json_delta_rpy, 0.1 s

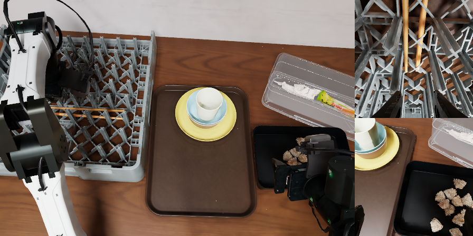R 258 -199 197, 76 15 -63, 19 -98 -1, 91. L 431 412 123, -3 21 -98, -100 -6 2, 27. Camera 15 54 846, 46 2 -89, 7 -100 1

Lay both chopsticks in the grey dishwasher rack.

{"left": {"position": {"x": 0.7, "y": 0.2, "z": 4.4}, "rotation": {"roll": 0.1, "pitch": -0.3, "yaw": 0.0}}}
